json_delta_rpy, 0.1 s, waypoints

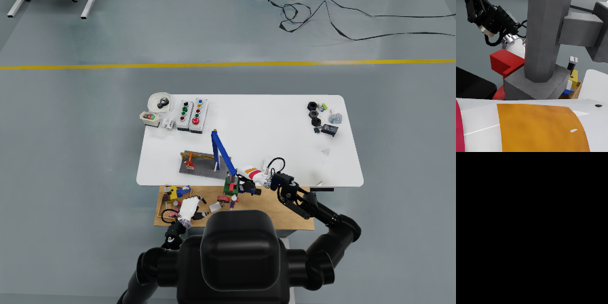R 331 -1 221, -39 84 -37, 88 46 13, 20, tips -70 114 181, -80 164 200, -69 120 144, -87 119 134, -108 124 126. L 265 121 54, 10 -79 -60, 96 25 -16, 46, tips -1 135 173, 3 202 183, 17 144 132, 32 153 122, 53 161 116. Camera -15 8 1237, 44 1 -90, 1 -100 -1

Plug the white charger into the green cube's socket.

{"right": {"position": {"x": -0.6, "y": 0.5, "z": 0.0}, "rotation": {"roll": 0.0, "pitch": 0.1, "yaw": -0.2}, "grip": 0.04, "thumb": {"thumb_x": 0.0, "thumb_y": -0.2, "thumb_z": 0.1}, "index": {"index_x": 0.0, "index_y": -0.3, "index_z": 0.0}}, "left": {"position": {"x": 1.8, "y": -3.9, "z": -1.1}, "rotation": {"roll": -0.5, "pitch": 0.4, "yaw": -0.5}, "grip": 0.56, "thumb": {"thumb_x": 0.0, "thumb_y": 0.5, "thumb_z": -0.1}, "index": {"index_x": 0.1, "index_y": -0.7, "index_z": 0.1}}}
